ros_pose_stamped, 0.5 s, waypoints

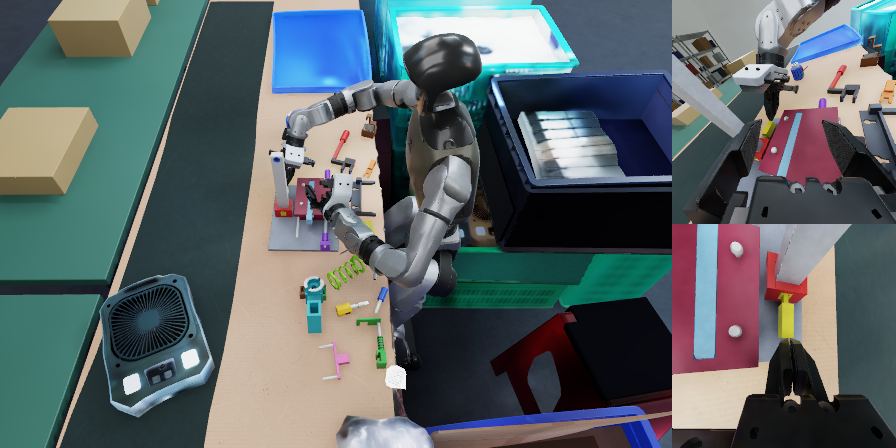R 355 -118 43, 28 51 -81, 95 -6 29, 0. L 258 -39 109, 34 -92 -21, -89 -24 -38, 68. Camera 260 737 948, -3 -61 -79, -100 5 0
right_pose: {position: {x: 0.3545, y: -0.1184, z: 0.0429}, orientation: {x: -0.666, y: -0.680, z: -0.295, w: 0.083}}
right_gripper: {position: 0.0000}
left_pose: {position: {x: 0.2579, y: -0.0394, z: 0.1086}, orientation: {x: 0.538, y: -0.562, z: 0.576, w: 0.251}}
left_gripper: {position: 0.0679}

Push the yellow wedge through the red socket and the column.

right_pose: {position: {x: 0.3537, y: -0.1023, z: 0.0419}, orientation: {x: -0.655, y: -0.687, z: -0.301, w: 0.086}}
left_pose: {position: {x: 0.2580, y: -0.0396, z: 0.1088}, orientation: {x: 0.538, y: -0.562, z: 0.576, w: 0.251}}
left_gripper: {position: 0.0684}
